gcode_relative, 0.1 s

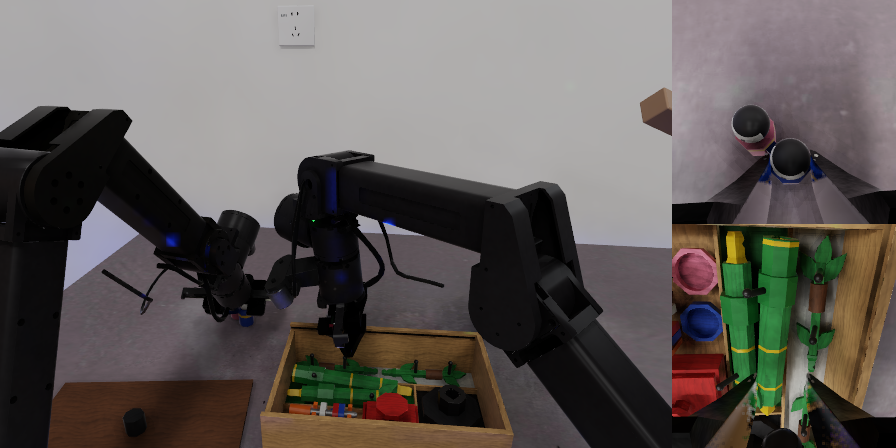R 329 43 87, 8 -10 -99, 99 7 8, 30. L 467 246 33, 63 6 -77, 9 -100 0, 23. Camera -195 -17 478, 92 14 -38, 15 -99 0

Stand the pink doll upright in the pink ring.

T1 G91 G1 X0.0 Y0.0 Z0.0 A0.0 B0.0 C0.0 S31.2
T2 G91 G1 X-0.1 Y0.9 Z-0.1 A0.1 B0.0 C0.2 S13.3
